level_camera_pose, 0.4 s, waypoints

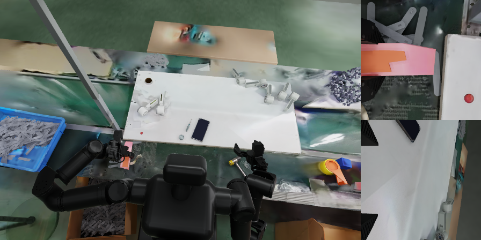R 400 1128 460, -10 56 82, 99 -5 16, 108. L -320 1239 398, 1 99 10, 100 -1 -1, 48. Camera 1251, 1 88 47, 100 -1 0
R600782365490556582599495516108 L420810350501599510600499499048

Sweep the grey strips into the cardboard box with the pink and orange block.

L404810352497599510596500528035
